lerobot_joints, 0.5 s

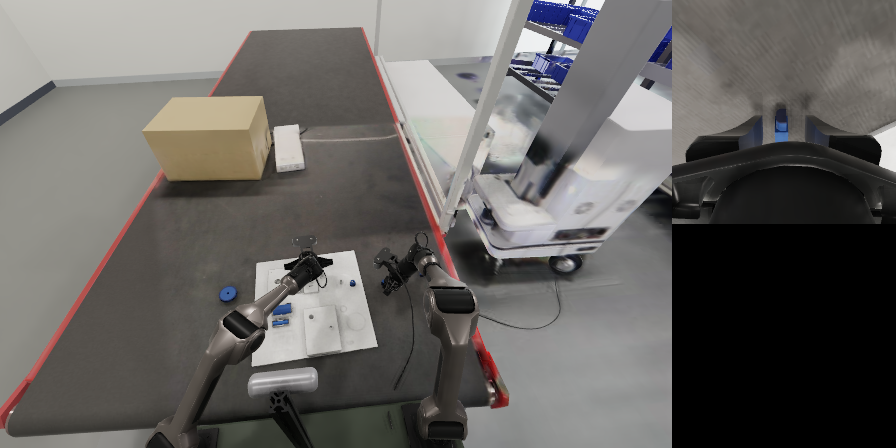R joints -6 121 -81 23 48 -73, 436 -280 30, 17 24 -96, -79 61 1, 36. L joints -40 144 -123 36 50 -61, 527 0 62, 66 8 -75, -7 100 4, 16. Camera -122 -68 925, 69 -4 -72, -8 -100 -2
{"right_j1.pos": -6.2, "right_j2.pos": 121.3, "right_j3.pos": -80.5, "right_j4.pos": 23.1, "right_j5.pos": 48.2, "right_j6.pos": -72.5, "right_grip.pos": 42, "left_j1.pos": -39.8, "left_j2.pos": 144.3, "left_j3.pos": -122.9, "left_j4.pos": 36.3, "left_j5.pos": 50.3, "left_j6.pos": -60.5, "left_grip.pos": 19}

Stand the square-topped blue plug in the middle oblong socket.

{"right_j1.pos": -6.0, "right_j2.pos": 122.3, "right_j3.pos": -79.5, "right_j4.pos": 23.7, "right_j5.pos": 45.9, "right_j6.pos": -73.4, "right_grip.pos": 42, "left_j1.pos": -39.8, "left_j2.pos": 145.1, "left_j3.pos": -122.0, "left_j4.pos": 36.8, "left_j5.pos": 49.5, "left_j6.pos": -61.4, "left_grip.pos": 0}
